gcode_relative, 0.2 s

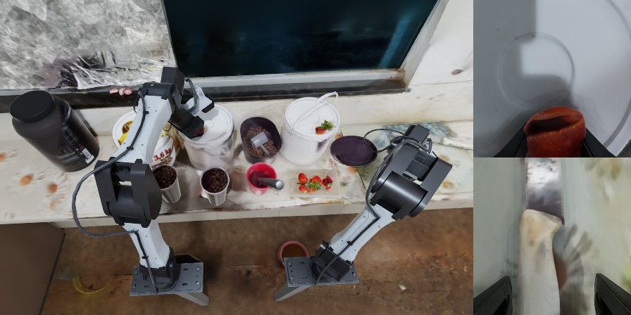R 292 -581 39, 9 -55 -83, -98 -20 3, 58. L 408 129 189, 29 -29 -91, -71 -71 0, 31. Camera -119 21 836, 54 -2 -84, -5 -100 -1

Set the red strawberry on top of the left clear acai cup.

T1 G91 G1 X1.3 Y-1.3 Z23.9 A-0.2 B-0.4 C0.0 S58.4
T2 G91 G1 X-3.5 Y0.9 Z18.0 A0.0 B0.2 C0.0 S29.5
